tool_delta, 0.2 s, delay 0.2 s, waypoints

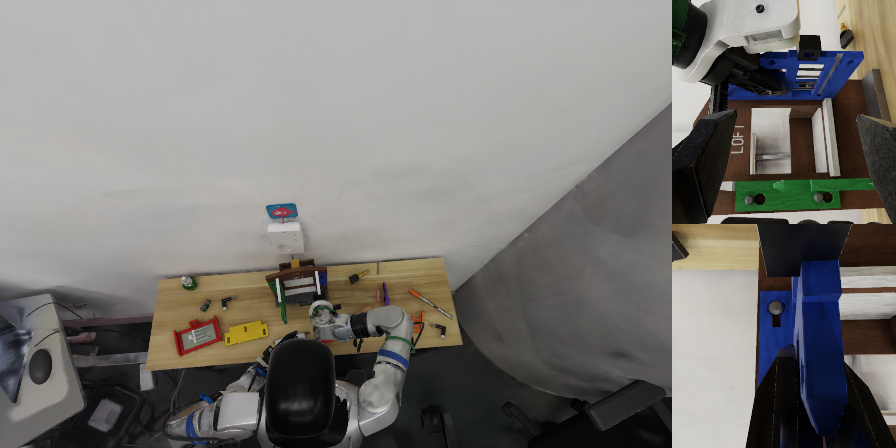R -32 1064 278, -11 71 69, -99 0 -15, 8. L -99 1069 146, 65 7 76, -6 100 -5, 64. Camera 1205, 2 90 43, 100 -2 0

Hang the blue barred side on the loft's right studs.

R502500504499500499492 L501501500499500500501
